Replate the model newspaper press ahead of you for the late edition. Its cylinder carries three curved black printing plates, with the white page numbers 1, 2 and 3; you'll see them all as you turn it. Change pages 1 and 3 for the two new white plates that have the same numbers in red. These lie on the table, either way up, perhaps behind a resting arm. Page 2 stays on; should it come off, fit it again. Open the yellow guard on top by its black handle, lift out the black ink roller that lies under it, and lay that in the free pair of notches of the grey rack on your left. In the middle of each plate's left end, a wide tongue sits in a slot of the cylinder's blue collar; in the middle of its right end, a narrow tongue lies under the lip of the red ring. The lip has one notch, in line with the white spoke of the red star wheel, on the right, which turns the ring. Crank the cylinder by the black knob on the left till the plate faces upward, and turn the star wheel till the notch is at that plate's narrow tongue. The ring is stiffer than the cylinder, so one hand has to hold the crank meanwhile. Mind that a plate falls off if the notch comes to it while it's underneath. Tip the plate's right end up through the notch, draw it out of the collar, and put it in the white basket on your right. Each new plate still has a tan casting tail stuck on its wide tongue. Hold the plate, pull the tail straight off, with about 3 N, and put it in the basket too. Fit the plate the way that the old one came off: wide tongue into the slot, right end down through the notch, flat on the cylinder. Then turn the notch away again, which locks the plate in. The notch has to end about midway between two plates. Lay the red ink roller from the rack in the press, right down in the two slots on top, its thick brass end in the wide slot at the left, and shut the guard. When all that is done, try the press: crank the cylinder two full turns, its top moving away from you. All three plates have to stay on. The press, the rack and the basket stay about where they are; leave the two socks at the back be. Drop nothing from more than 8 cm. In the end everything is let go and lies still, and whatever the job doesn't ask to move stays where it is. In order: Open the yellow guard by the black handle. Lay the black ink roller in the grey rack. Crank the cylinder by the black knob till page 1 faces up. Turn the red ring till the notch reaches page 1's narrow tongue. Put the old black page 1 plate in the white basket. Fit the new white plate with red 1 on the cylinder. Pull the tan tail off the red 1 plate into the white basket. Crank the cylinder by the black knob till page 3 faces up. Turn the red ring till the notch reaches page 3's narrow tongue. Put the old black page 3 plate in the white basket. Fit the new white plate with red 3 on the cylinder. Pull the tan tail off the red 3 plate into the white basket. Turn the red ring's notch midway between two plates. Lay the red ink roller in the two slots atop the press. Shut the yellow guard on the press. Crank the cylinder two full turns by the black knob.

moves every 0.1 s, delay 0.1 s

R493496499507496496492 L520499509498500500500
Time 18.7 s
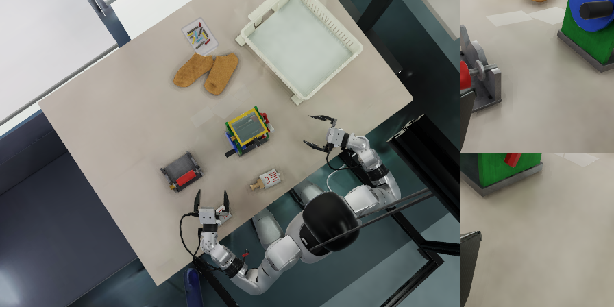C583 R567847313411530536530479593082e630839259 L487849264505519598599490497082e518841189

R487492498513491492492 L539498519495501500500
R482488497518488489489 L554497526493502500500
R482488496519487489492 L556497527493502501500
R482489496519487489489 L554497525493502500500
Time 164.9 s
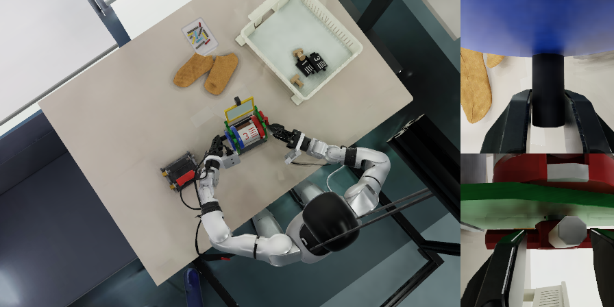C583 R536848312408504540497400504033e620833282 L493856309519547586524583450016e493817228

R520495492500501502507 L503498500501501499507
R516495494 L502497501
R513496495 L501498501
R512497496 L500498501
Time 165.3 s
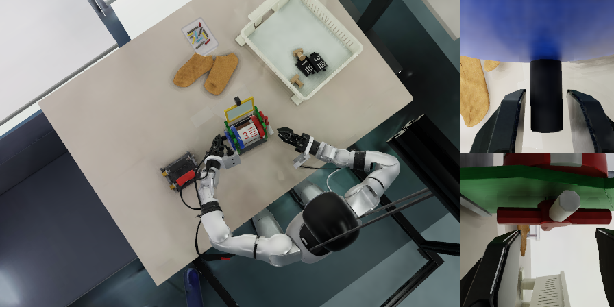C583 R543847309408504540498400504039e626830280 L494856308521547586523583449023e493817228

R510498497 L500498501
R510499498 L499498501
R509499497 L499498501
R510499497 L500498501
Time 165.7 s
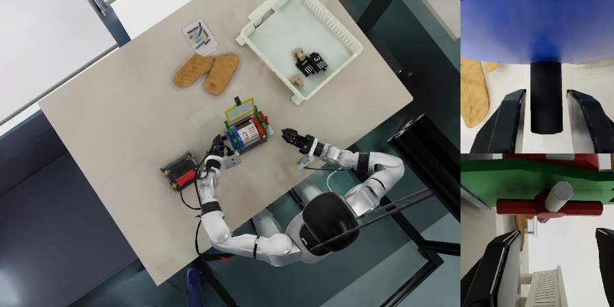C583 R546847308408503540498400503039e628828279 L494856309521547586523583449023e493817228

R508499498 L501498501
R505500499 L500498501
R502500499 L499498501
R502501500 L499498501
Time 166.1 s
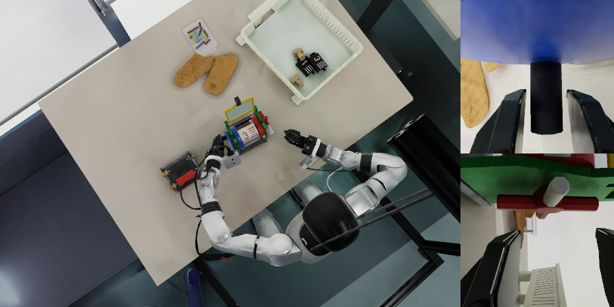C583 R548846307408502540498400502039e630827278 L494856309521547586523583449023e493817228

R502501500 L500498501
R503502500 L500498501
R503502500 L500498501
R503501500 L499498501
R502501500 L500498501
R502501500 L499498501
R502502501 L499498501
R502502500 L499498501
R503502501 L500498501
R503502501 L500498501
R503502501 L500498501
R503502501 L500498501
R503502501 L500498501
R502501501 L500498501
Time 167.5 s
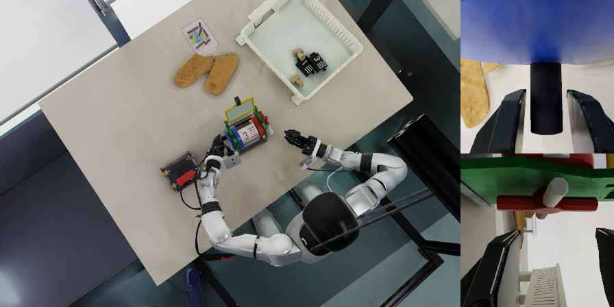C583 R548846307408502540499400503039e630827278 L494856309521547586523583449023e493817228

L500498501
L499498501
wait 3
L500498501
hold
hold
L501499500500500499513
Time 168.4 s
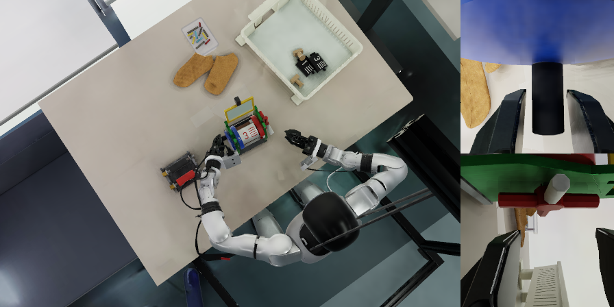C583 R549847307409502541499400503039e630827277 L494856309521547586523583449023e493817228

L500499500500500499513
L500499500500500500506
hold
hold
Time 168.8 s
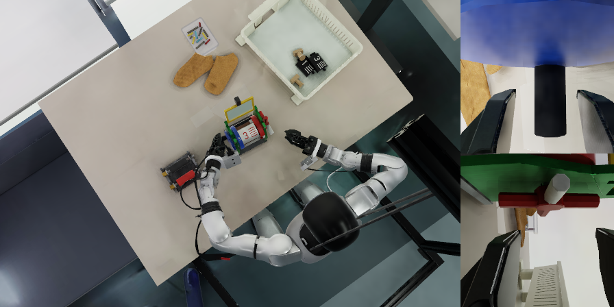C583 R549847307409502541499400503039e630827277 L494855309521546586524583449035e492816227

hold
L493492482
L488484465
L484486460492495500500
L486492467485491500500
L481498471480487501500
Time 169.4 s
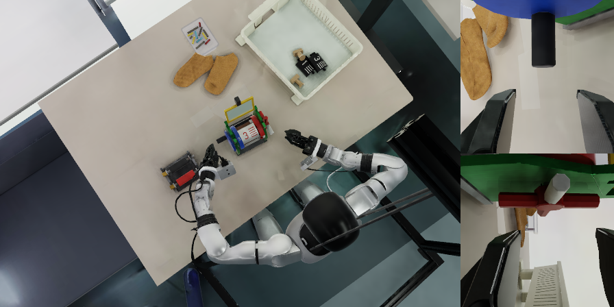C583 R549847307409502541499400503039e630827277 L488851297516552584525580446035e490811218

L475500470478486502500
L473503469478485502500
L471504467477485503500
L471504466477484503500
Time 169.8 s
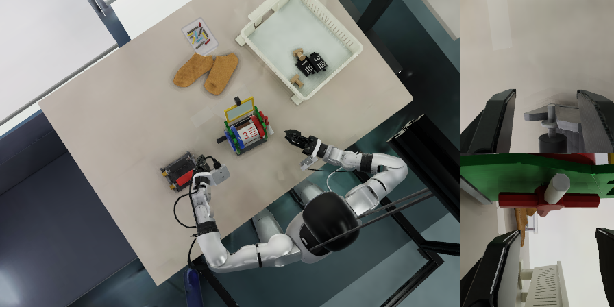C583 R549847307409502541499400503039e630827277 L479850287501571570533566432035e490804213

L470503465477484503500
L472503468480485503500
L474503471482487503500
L478503477486490503500
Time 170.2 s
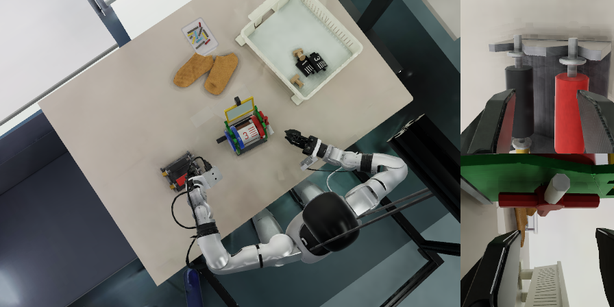C583 R549847307409502541499400503039e630827277 L471850277489586549543549424035e491801213

L483502482489493503500
L490502490494496502500
L494501495497498501500
L496501497
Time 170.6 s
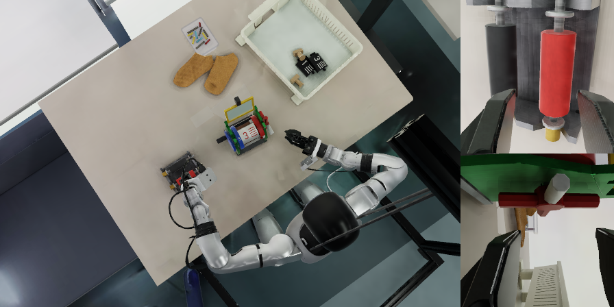C583 R549847307409502541499400503039e630827277 L466850273484591539547542423035e491800213

L497501498
L497501498
L498501498
L498501498
L498501498
L498501498
L498501499
L498501499
L498501498
L498501498
L498501498
L498501498
L498501498
L498501499
L498501499
L498501499
hold
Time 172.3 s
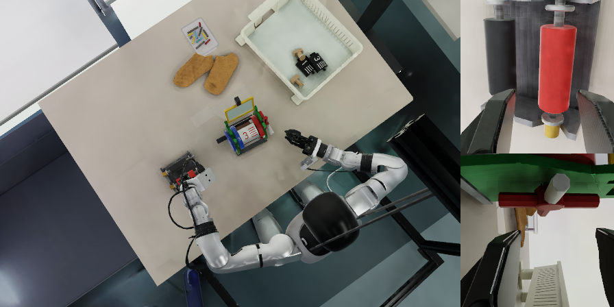C583 R549847307409502541499400503039e630827277 L466850272484591539548542423035e491800213

hold
hold
hold
hold
hold
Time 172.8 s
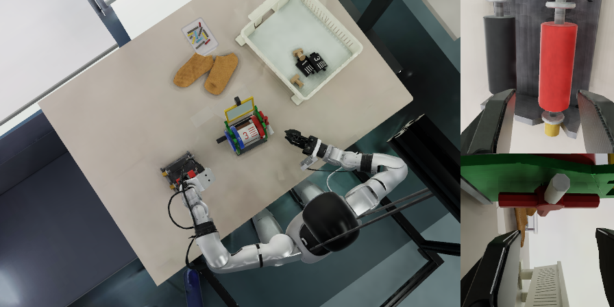C583 R549847307409502541499400503039e630827277 L465850272483591538548541423035e490801214

hold
L498511501501500502500
L495522503502500504500
L494527505502500504500
L493524506503500504500
L494520505502499503500
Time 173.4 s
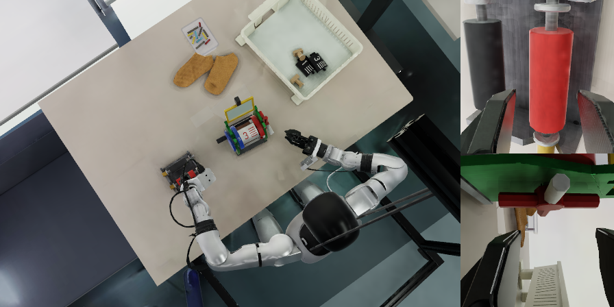C583 R549847307409502541499400503039e630827277 L464858273480590539547544423035e490804215

L495518504
L497510503501500501481
L497504501501500500481
L499501499500500500491
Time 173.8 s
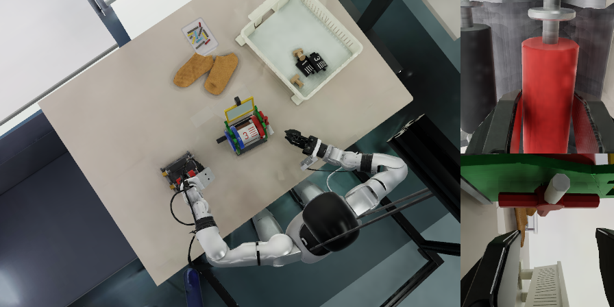C583 R549847307409502541499400503039e630827277 L463864275478589541546546424026e490807217

L499501499500500500491
L500501499500500500491
L500492499
L500484499
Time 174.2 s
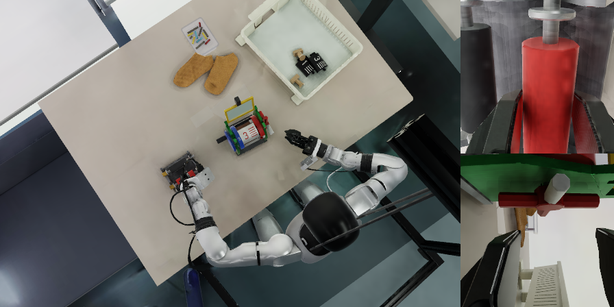C583 R549847307409502541499400503039e630827277 L463864275479589541546546424026e490806217

L502470501
L503459504
L513455513502500498490
L522456520503500496490
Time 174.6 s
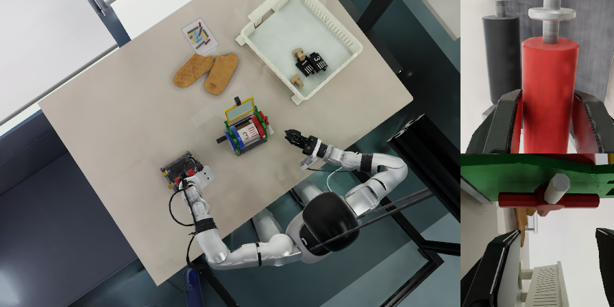C583 R549847307409502541499400503039e630827277 L463854275478589540546546424026e490802216

L531457527503500494490
L536457530503501493490
L538460531504500493490
L539463530504500494490
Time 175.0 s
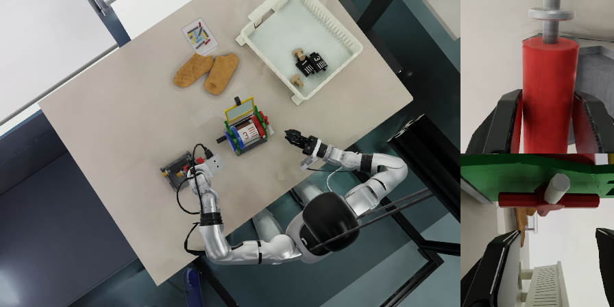C583 R549847307409502541499400503039e630827277 L474838285484589543547545424026e491798221

L541470530504500494490
L544474530503501495490e507495531
L547481531503502495490e509498532
L547483532505502497490
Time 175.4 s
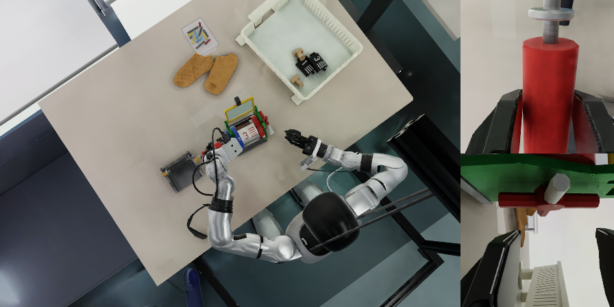C583 R549847307409502541499400503039e630827277 L490829296492589545549543424026e493795232

L548488532506503498490
L549493532505503499490
L541499527505502499490
L530503521504500499490
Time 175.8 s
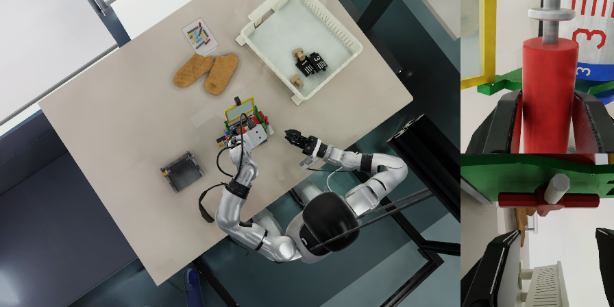C583 R549847307409502541499400503039e630827277 L510827307498587549546544423026e499795244

L518503514504499499490
L513502511
L506499507
L502497504
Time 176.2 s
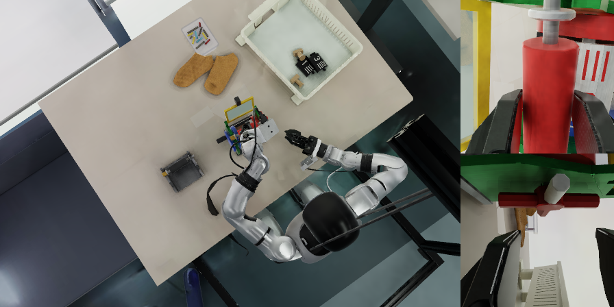C583 R549847307409502541499400503039e630827277 L517830311499586551547545424026e503797250

L499496502
L500496502
L500496502
L500496502
L500496502
L500496502
L500497502
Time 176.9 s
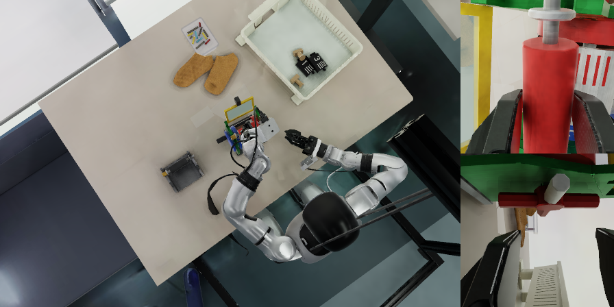C583 R549847307409502541499400503039e630827277 L517830312499586551547545424026e503797250

L500497501
L500498501
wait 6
L501503501499500501490
L501508501498500502490
L500511501
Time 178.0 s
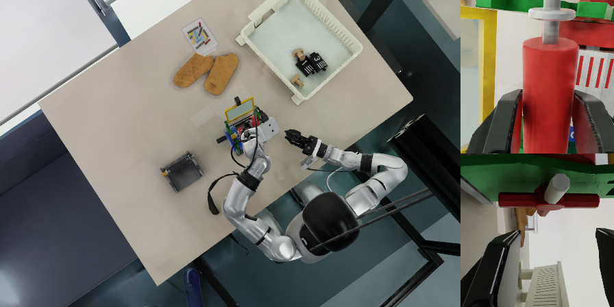C583 R549847307409502541499400503039e630827277 L518830312498586552546546424026e504797250

L498513500
L497512499
L497509498
L496506497
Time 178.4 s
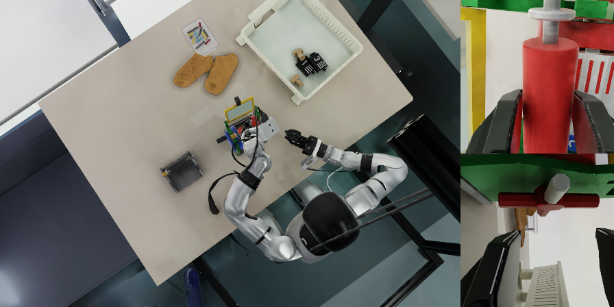C583 R549847307409502541499400503039e630827277 L517832313497586551546546424026e504799251

L494505496
L494505496498500502490
L496505497497500504490
L498506498496499506490
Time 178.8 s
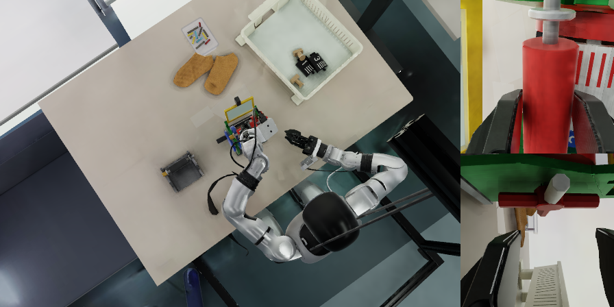C583 R549847307409502541499400503039e630827277 L516833312496586551545547424026e503799250

L498507498495499507490
L499508499496499507490
L498508499496499507490
L499507499497499505490
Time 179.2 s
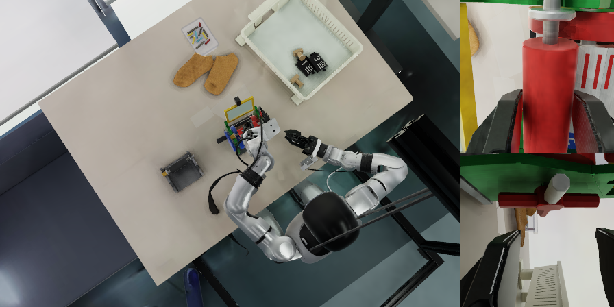C583 R549847307409502541499400503039e630827277 L516835312490587548541547422026e505798252

L499506499497499503490
L499505498
L499503498
L499502499
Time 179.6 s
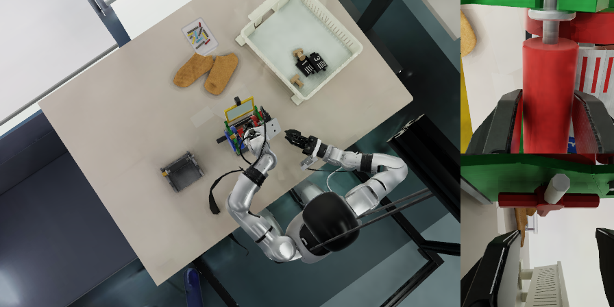C583 R549847307409502541499400503039e630827277 L516836312487588546540547421026e507798253

L499502499
L499502499
L499501499
L499501498
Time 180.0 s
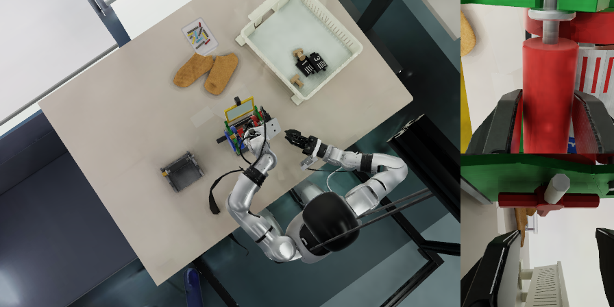C583 R549847307409502541499400503039e630827277 L516837312486588546540547421026e507798253

L500501499
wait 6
L500501499500500500516
L500501499500500500516
L500501500500500500511
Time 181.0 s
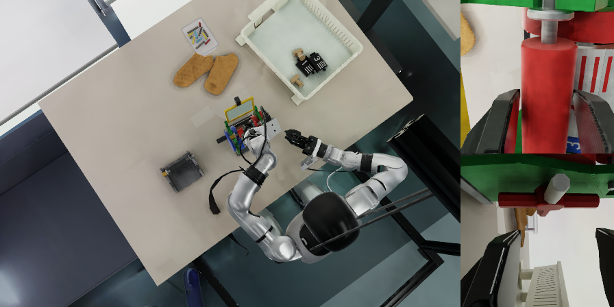C583 R549847307409502541499400503039e630827277 L516837312486588545540547421035e507798253

hold
hold
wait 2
L502488492
L505474485
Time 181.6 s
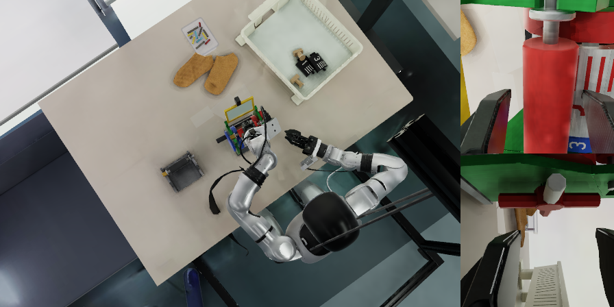C583 R549847307409502541499400503039e630827277 L516836312486588545540547421041e507797253

L504470487503495494500
L503477492506490488500
L500482499509485482500
L498484503511482480500
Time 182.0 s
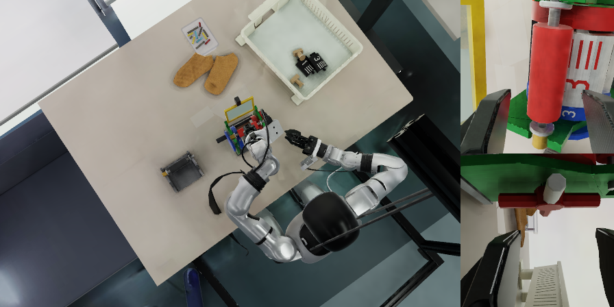C583 R549847307409502541499400503039e630827277 L518827308490587548548547426041e505794251

L496484505512480479500
L495484506513479479500
L496484506513480479500
L495483506513480479500
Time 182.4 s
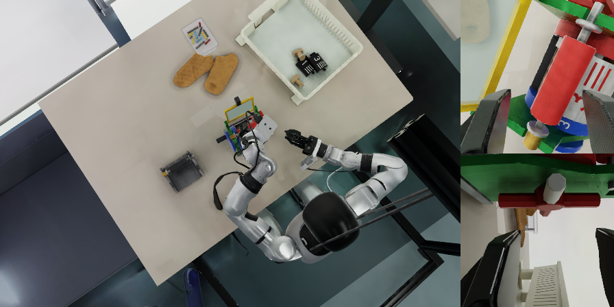C583 R549847307409502541499400503039e630827277 L517822311498582558575540447041e504797251

L494482507515481480500
L500486504515484479500
L504487503520489482500
L502485504524491487500
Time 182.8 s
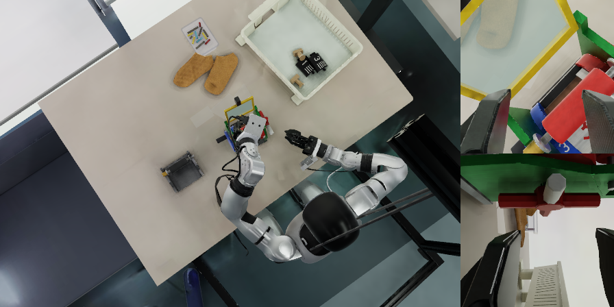C583 R549847307409502541499400503039e630827277 L514817314499570572592528473041e503800249

L500480506528492490500
L499476506530492492500
L497475506531491492500e494530484
L498475506531491492500e495527483
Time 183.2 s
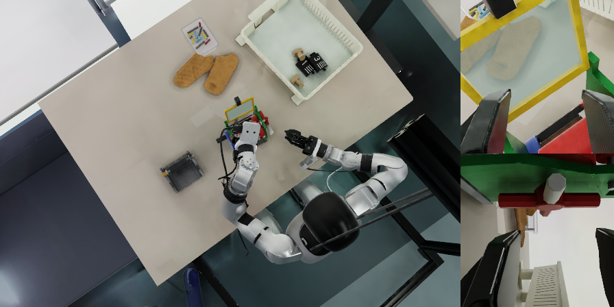C583 R549847307409502541499400503039e630827277 L513814316497546589598521493041e502814247

L499477507530491492500
L501479507530492492500
L497478506530490493500
L496478505530490493500
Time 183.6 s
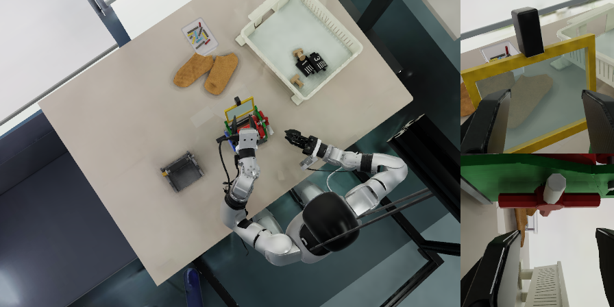C583 R549847307409502541499400503039e630827277 L511808319489515598599509510041e502825242

L499483503520494497500
L501488500511497500500
L503494499504500501500
L503498499
